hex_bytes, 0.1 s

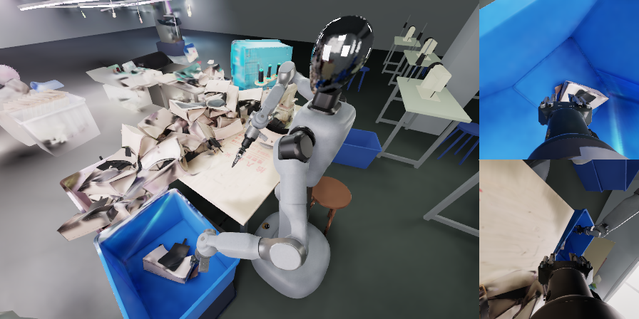R -28 736 767, -50 72 -49, -6 -59 -81, 44. L -218 1086 352, -32 95 -1, -95 -32 -3, 39. Camera 928, 1 67 74, 100 -1 0

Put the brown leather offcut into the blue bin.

8008008008008008008F87E78C26B67BA7E18629B3
